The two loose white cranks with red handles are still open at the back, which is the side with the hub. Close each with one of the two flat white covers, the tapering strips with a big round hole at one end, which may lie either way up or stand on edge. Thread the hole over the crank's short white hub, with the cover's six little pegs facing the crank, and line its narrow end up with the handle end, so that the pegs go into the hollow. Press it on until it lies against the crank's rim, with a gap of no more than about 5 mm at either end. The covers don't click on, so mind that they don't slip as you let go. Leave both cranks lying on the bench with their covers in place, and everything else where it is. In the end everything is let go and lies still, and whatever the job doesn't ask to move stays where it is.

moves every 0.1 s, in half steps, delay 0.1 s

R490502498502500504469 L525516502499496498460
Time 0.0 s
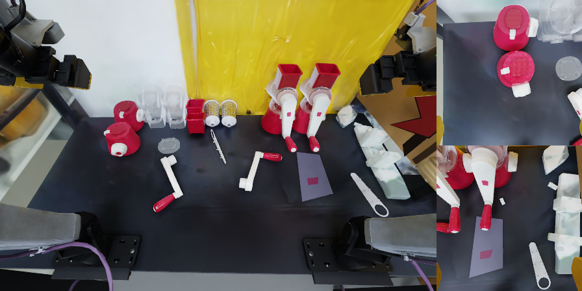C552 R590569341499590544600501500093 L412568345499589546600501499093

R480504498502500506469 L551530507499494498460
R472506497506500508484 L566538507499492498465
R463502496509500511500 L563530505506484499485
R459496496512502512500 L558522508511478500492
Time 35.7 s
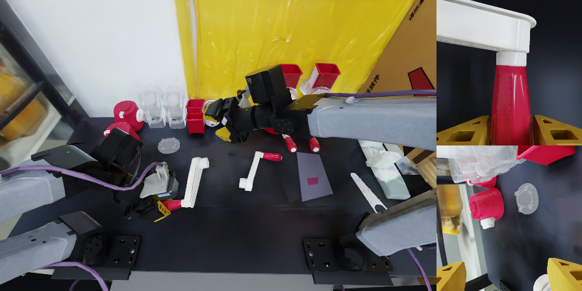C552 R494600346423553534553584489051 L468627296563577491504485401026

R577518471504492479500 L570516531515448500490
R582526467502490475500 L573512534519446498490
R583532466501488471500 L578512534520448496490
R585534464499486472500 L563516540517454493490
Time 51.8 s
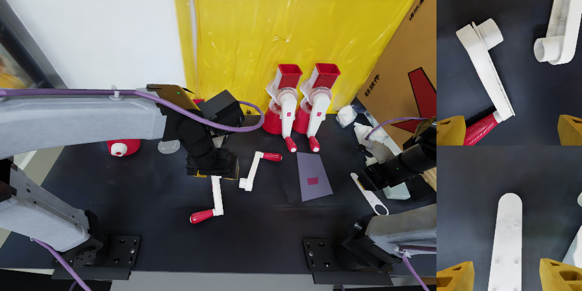C552 R610634319496599514594499534045 L498615315528596506594474478062

R495526493495504504500 L518496506503508486500
R494524492495504504500 L512498503502506488500
R493524490495504504500 L510500502500506489500
R493524490495504504500 L510500502500504489500
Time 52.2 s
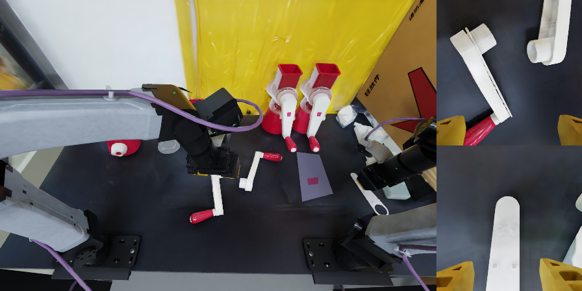C552 R611634320496599515594498534045 L499614315531595507593472475062

R493522490493504505500 L510498502501504491500
R493512490495502504500 L508494503501502493500
R498504494 L505494502
R498500494
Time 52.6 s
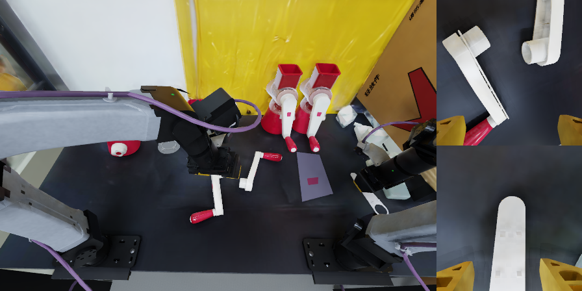C552 R610637319495599513594500533045 L500614315534594506591468474062

R498500494
R498500496
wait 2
R499506498
R500512500503500501500
R500518500
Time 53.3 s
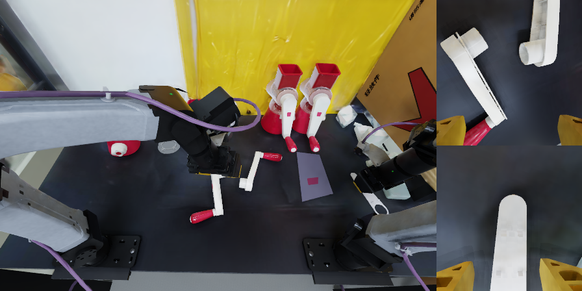C552 R610638319495599513595501532045 L501613315535593506591467473062

R502518504
R501514506
R501512508
R501508508
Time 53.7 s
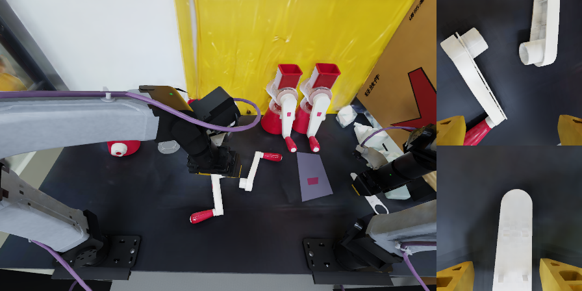C552 R610640318495599513595501532045 L501613315535593506591467473062

R501506508
R501504506503498501495
R501504506503498501495
R499504507501498502492
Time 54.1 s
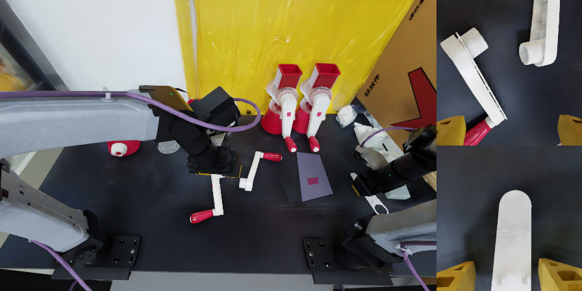C552 R610640318495599513595501532042 L501613315535593506591467473062

R499504507501498502492
R499504507501498502492
R498502505501498502492
R498502505501498502492
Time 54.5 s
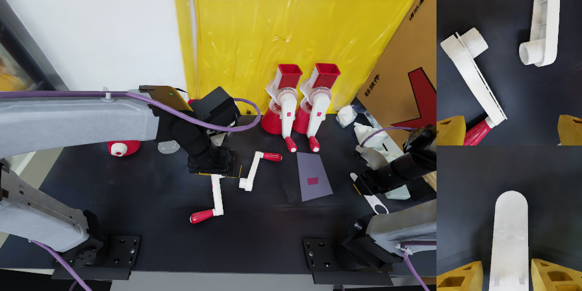C552 R610640318495599513595500532030 L501613315535593506591467473062

R498502505501498502492
R498502505501498502492
R498502505501498502495
R498502505501498502495
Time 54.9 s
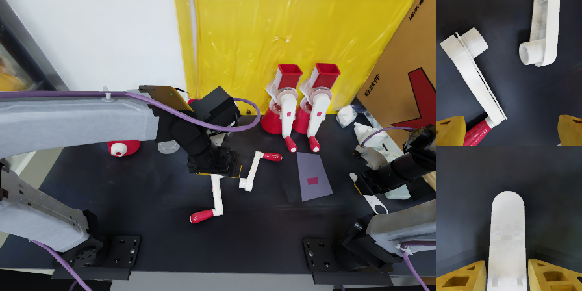C552 R610640318495599513595500532027 L501613315535593506591467473062

R497490503501498502506 L503494501507510491500
R494476502 L505486502514520481500
R484454498 L511474504522530471500
R474434496 L525458509531536461500
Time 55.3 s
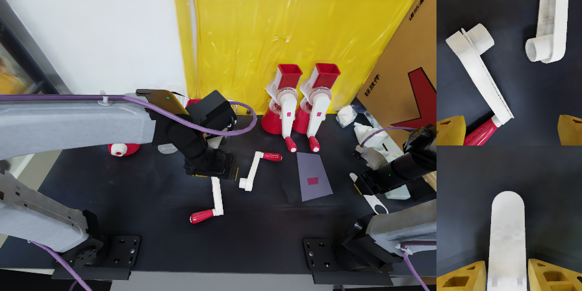C552 R610640318495599513595501532027 L498615315536593506590467470062

R459414496504502500500 L534454509532538458500
R443406498507506501500 L537456510531536461500
R430408495506508504500 L539458509528534464500
R422418501509516511500 L539458509531532465500
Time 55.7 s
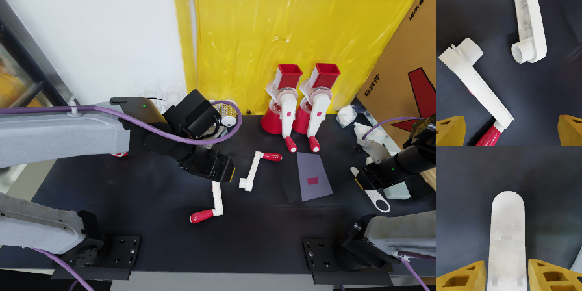C552 R605631319496598517595499532027 L498612315549586511580460454062

R420424511512524519500 L536456508534534463500
R431438512512526519500 L534456509531530467500
R433438520516530522500 L535452511535530465500
R429436526517532525500 L537448510537532465500
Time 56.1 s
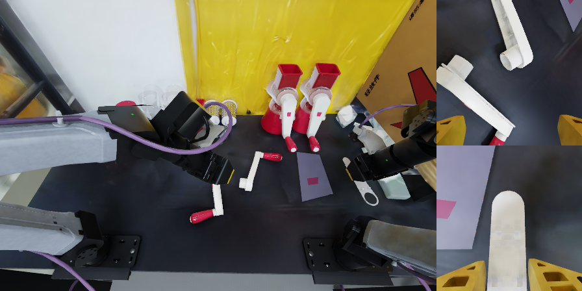C552 R594623321490597523597504525027 L499610315559580513569459441062

R441440525518528523500 L534454507532528469500
R438434529517528525500 L534448509536528467500
R435432530517530530500 L534446509539530464500
R442438527516522526500 L532450508536526467500
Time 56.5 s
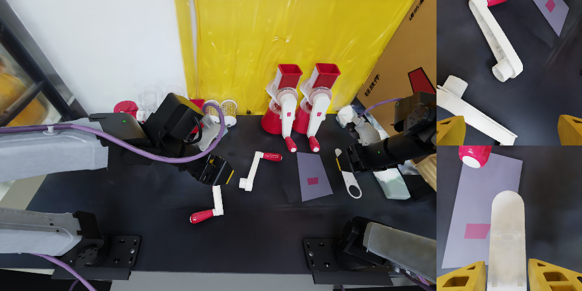C552 R585617325483594530598514513027 L501608316568572516558461429062

R438434529515524530500 L532446508540528466500
R435432532515526535500 L536440508546530465500
R446438527514520527500 L532444508539526468500
R444434531515522530500 L532440508542526467500
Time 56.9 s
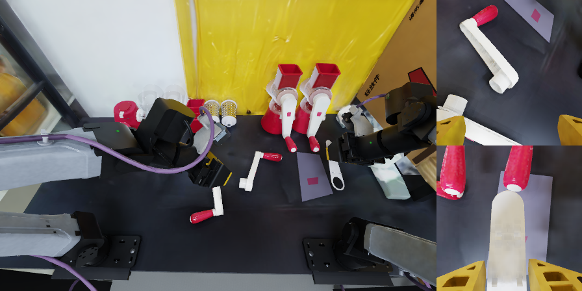C552 R576613328472590534596528504027 L501606316575564518547466419062

R440428537517524534500 L532436508548528464500
R429422542517524540500 L528436505554530464500
R425418543517524545500 L530430504558530462500
R428418540514524548500 L531426506561530461500
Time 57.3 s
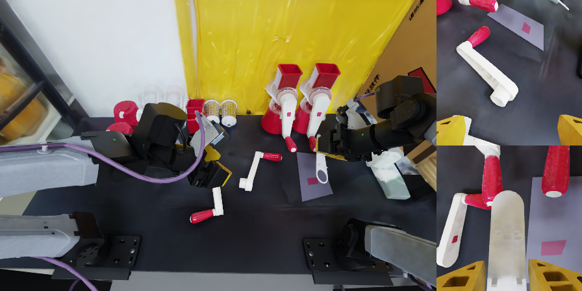C552 R567608331461584537590544494027 L502605316582554519536477410062

R426418536511522552500 L531422506564530462500
R426418532509520551500 L528422505566528461500
R425420528507516551500 L528418503566528461500
R425424523503514553500 L527420502569526462500
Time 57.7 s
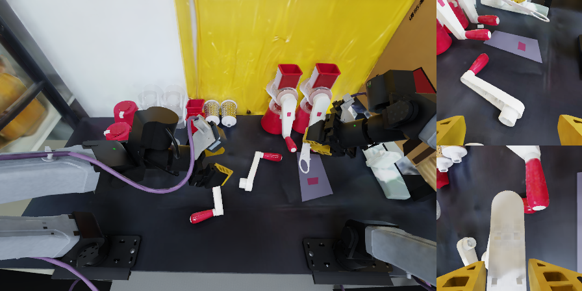C552 R556603334447575539576563482027 L504602317589540520525494403062

R427426518501512552500 L525420502569526462500
R429434511496508552500 L524424501569524464500
R428442505492504551500 L522430501568522466500
R429452498487500551500 L521436498567520469500
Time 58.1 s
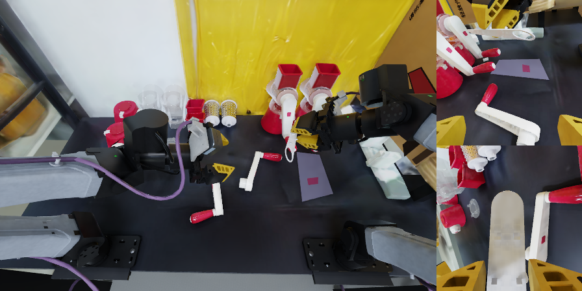C552 R546597336433563539558577474027 L506596318595524520516518403062

R429458491485496550500 L519436498567520469500
R430462489481494547500 L516436497569518468500
R431462486481490547500 L515436496570516470500
R433460485478488546500 L512438493570514470500
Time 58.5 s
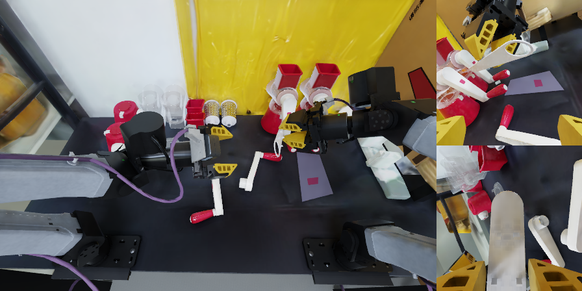C552 R537594334420551532540584463027 L508592319598510518512540409062

R435462485478486544500 L512436493570514470500
R451462488487488532500 L508446492554510474500
R456462488488486529500 L506450493551510476500
R460464487490486526500 L504454489549508477500
